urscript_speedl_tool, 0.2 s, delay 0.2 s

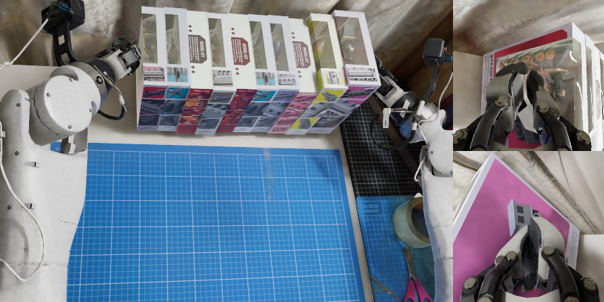R 419 673 508, -56 15 82, 66 67 33, 0. L -9 683 473, 42 44 80, 69 -73 4, 0. Camera 849, 21 90 39, 97 -22 0

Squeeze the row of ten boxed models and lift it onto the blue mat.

speedl(in_tool([-0.003, 0.003, 0.002, 0.03, 0.00, -0.02]), a=5) # right
rq_move(255) # right
speedl(in_tool([0.000, -0.001, -0.002, 0.01, 0.03, -0.01]), a=5) # left
rq_move(255) # left
